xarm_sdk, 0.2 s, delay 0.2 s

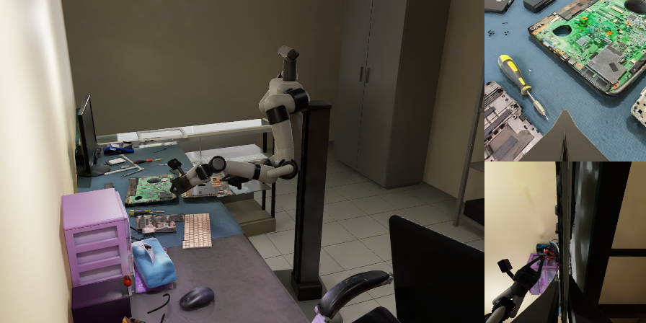R 330 -80 29, 95 30 0, 0 -1 -100, 7. L 568 177 108, 59 -56 -58, -68 -73 1, 0. Base. Camera 532 1844 836, -15 -93 -34, -99 16 0
right.set_servo_cartesian([329.9, -79.7, 28.6, -90.1, -0.5, -72.7])
right.set_gripper_position(63)
left.set_servo_cartesian([568.4, 176.9, 108.0, 179.0, -54.9, -42.3])
left.set_gripper_position(0)
base.move(0.0, 0.0, 0.0)

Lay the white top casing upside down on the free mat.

right.set_servo_cartesian([331.1, -75.4, 20.8, -89.9, 0.1, -72.7])
right.set_gripper_position(0)
left.set_servo_cartesian([568.3, 177.0, 107.9, 179.1, -54.9, -42.3])
base.move(0.0, 0.1, 0.0)
